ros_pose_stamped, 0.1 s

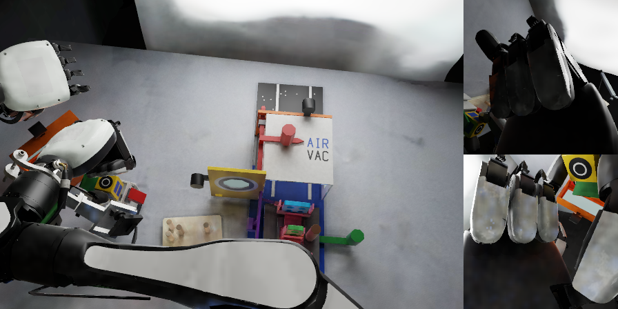R 334 263 130, 2 33 -94, -100 2 -1, 28, tips 46 98 68, 50 44 73, 28 75 5, 41 72 -10, 52 72 -28. L 461 396 148, 2 -9 -100, 62 -78 8, 42, tips 35 -104 74, 36 -36 77, 22 -73 10, 36 -72 -4, 50 -71 -18. Camera 163 20 731, 40 9 -91, 21 -98 0
right_pose: {position: {x: 0.3341, y: 0.2627, z: 0.1304}, orientation: {x: -0.690, y: 0.704, z: 0.115, w: 0.125}}
right_gripper: {position: 0.0284}
right_thumb: {thumb_x: 0.0464, thumb_y: 0.0980, thumb_z: 0.0676}
right_index: {index_x: 0.0496, index_y: 0.0436, index_z: 0.0726}
right_middle: {middle_x: 0.0280, middle_y: 0.0747, middle_z: 0.0049}
right_ring: {ring_x: 0.0413, ring_y: 0.0723, ring_z: -0.0096}
right_little: {little_x: 0.0523, little_y: 0.0718, little_z: -0.0276}
left_pose: {position: {x: 0.4610, y: 0.3965, z: 0.1478}, orientation: {x: 0.943, y: 0.330, z: -0.006, w: 0.045}}
left_gripper: {position: 0.0420}
left_thumb: {thumb_x: 0.0346, thumb_y: -0.1044, thumb_z: 0.0745}
left_index: {index_x: 0.0362, index_y: -0.0362, index_z: 0.0771}
left_middle: {middle_x: 0.0215, middle_y: -0.0729, middle_z: 0.0103}
left_ring: {ring_x: 0.0357, ring_y: -0.0720, ring_z: -0.0035}
left_little: {little_x: 0.0505, little_y: -0.0706, little_z: -0.0176}

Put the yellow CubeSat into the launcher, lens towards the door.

right_pose: {position: {x: 0.3365, y: 0.2612, z: 0.1271}, orientation: {x: -0.688, y: 0.706, z: 0.112, w: 0.126}}
right_gripper: {position: 0.0000}
right_thumb: {thumb_x: 0.0465, thumb_y: 0.0981, thumb_z: 0.0676}
right_index: {index_x: 0.0496, index_y: 0.0435, index_z: 0.0727}
left_pose: {position: {x: 0.4610, y: 0.3965, z: 0.1478}, orientation: {x: 0.943, y: 0.330, z: -0.007, w: 0.045}}
left_gripper: {position: 0.0476}
left_thumb: {thumb_x: 0.0346, thumb_y: -0.1042, thumb_z: 0.0744}
left_index: {index_x: 0.0362, index_y: -0.0364, index_z: 0.0770}
